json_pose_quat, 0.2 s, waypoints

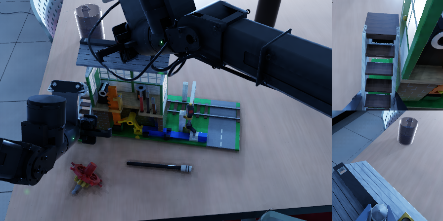R 481 83 245, 72 48 -50, 56 -83 1, 14. L 453 191 57, 86 -15 -49, -17 -98 0, 30. Camera -55 22 601, 70 -2 -72, -3 -100 0
{"right": {"position": [0.481, 0.083, 0.245], "rotation": [0.144, -0.828, -0.257, -0.478], "gripper": 0.014}, "left": {"position": [0.453, 0.191, 0.057], "rotation": [0.044, 0.861, -0.075, 0.501], "gripper": 0.030}}

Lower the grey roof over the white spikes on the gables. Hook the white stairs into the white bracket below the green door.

{"right": {"gripper": 0.000}, "left": {"position": [0.452, 0.190, 0.049], "rotation": [0.042, 0.863, -0.075, 0.499], "gripper": 0.000}}
